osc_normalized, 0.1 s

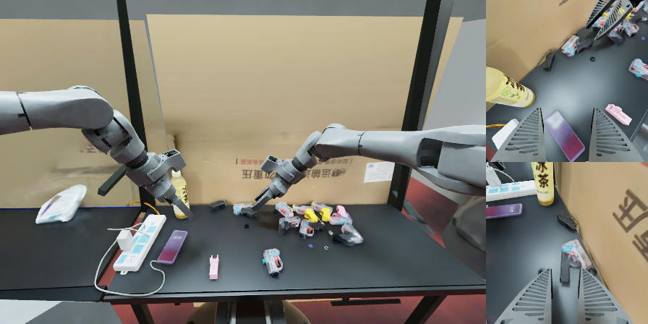R 389 -29 78, 17 54 -82, 95 -30 0, 48. L 270 223 143, 28 -29 -92, -72 -69 0, 92. Base. Camera -243 26 589, 89 0 -46, 1 -100 1

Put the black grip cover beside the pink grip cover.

[0.009, 0.014, -0.020, 0.002, -0.018, -0.013, 0.20, 0.000, 0.000, 0.000, 0.000, 0.000, 0.000, -0.53, 0.000, 0.000, 0.000]
